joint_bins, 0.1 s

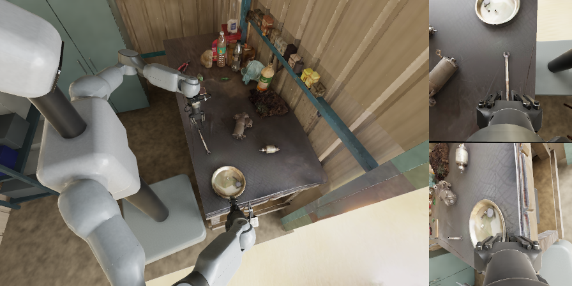R joints 24 22 -94 88 134 -36 -9, 460 -230 14, 20 65 -73, -10 -73 -68, 15. L joints -6 -30 49 -102 -6 37 67, 439 210 86, 6 -25 -97, -100 0 -6, 28. Camera 274 -469 995, 19 51 -84, 94 -35 0

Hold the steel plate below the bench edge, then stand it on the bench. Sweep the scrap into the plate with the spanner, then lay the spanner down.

128 128 128 128 128 128 128 51 128 128 128 128 128 128 128 82
